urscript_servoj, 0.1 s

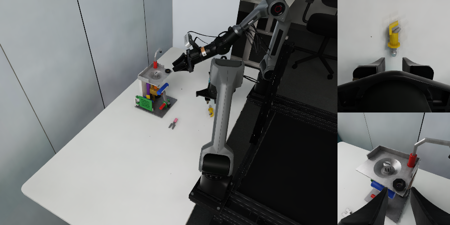R joints 25 91 -36 -13 -23 8, 374 -116 204, 76 44 -48, 51 -86 1, 34. L joints -67 127 -80 9 28 -19, 187 -141 57, 19 -29 -94, 84 54 0, 30. Camera -106 758 851, 37 -63 -69, -86 -51 0
servoj([0.4421, 1.5894, -0.6284, -0.2336, -0.3972, 0.1386]) # right
rq_move(168) # right
servoj([-1.1734, 2.2249, -1.4022, 0.1549, 0.4810, -0.3299]) # left
rq_move(178) # left

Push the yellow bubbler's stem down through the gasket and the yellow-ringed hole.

rq_move(169) # right
servoj([-1.1724, 2.2405, -1.4039, 0.1591, 0.4644, -0.3299]) # left
rq_move(180) # left
